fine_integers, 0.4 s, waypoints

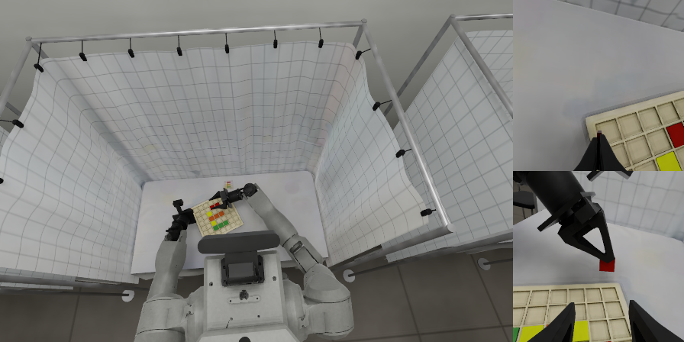R 488 168 100, -20 96 -21, 96 23 14, 43. L 472 294 65, 72 -6 -69, 10 -98 19, 2. Camera 37 -30 1355, 44 -3 -90, -7 -100 0
48830,16806,9954,-10940,-15687,-10662,4281,47215,29410,6530,27615,2458,11586,244

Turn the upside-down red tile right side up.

48830,16806,9954,-10970,-15705,-10604,4416,47376,31316,5324,30493,1344,11673,0
